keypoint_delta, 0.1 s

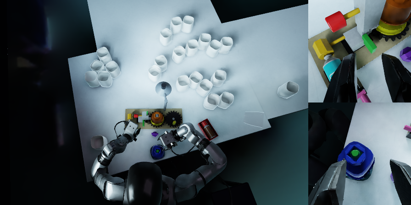R 34 1018 123, -67 67 -33, -45 0 89, 51. L -100 1054 221, 41 64 65, 84 0 -54, 30. Camera 1150, 0 94 33, 100 0 0

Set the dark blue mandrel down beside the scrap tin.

R498504494519496480499496479 L500500500497499502504499498
